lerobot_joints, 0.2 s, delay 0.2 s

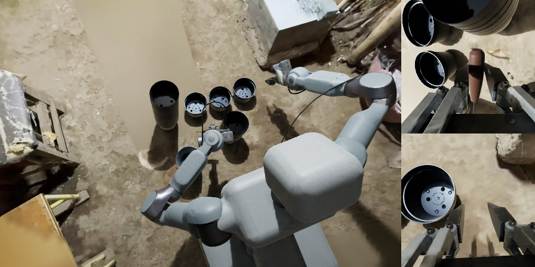R joints 17 31 -92 79 109 -17 12, 567 -405 193, 47 3 -88, 6 -100 -1, 34. L joints 43 -59 25 -114 54 43 69, 387 13 223, 37 -24 -90, -88 21 -42, 21. Camera 51 230 1502, 26 -11 -96, -36 -93 0
{"right_j1.pos": 17.0, "right_j2.pos": 31.1, "right_j3.pos": -92.4, "right_j4.pos": 78.7, "right_j5.pos": 109.3, "right_j6.pos": -17.1, "right_j7.pos": 12.3, "right_grip.pos": 33, "left_j1.pos": 43.2, "left_j2.pos": -58.5, "left_j3.pos": 24.8, "left_j4.pos": -113.8, "left_j5.pos": 53.8, "left_j6.pos": 42.7, "left_j7.pos": 69.1, "left_grip.pos": 21}

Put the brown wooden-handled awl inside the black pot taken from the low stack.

{"right_j1.pos": 17.0, "right_j2.pos": 31.1, "right_j3.pos": -92.4, "right_j4.pos": 78.7, "right_j5.pos": 109.3, "right_j6.pos": -17.1, "right_j7.pos": 12.3, "right_grip.pos": 33, "left_j1.pos": 54.2, "left_j2.pos": -65.5, "left_j3.pos": 9.5, "left_j4.pos": -110.3, "left_j5.pos": 52.7, "left_j6.pos": 40.3, "left_j7.pos": 57.4, "left_grip.pos": 0}
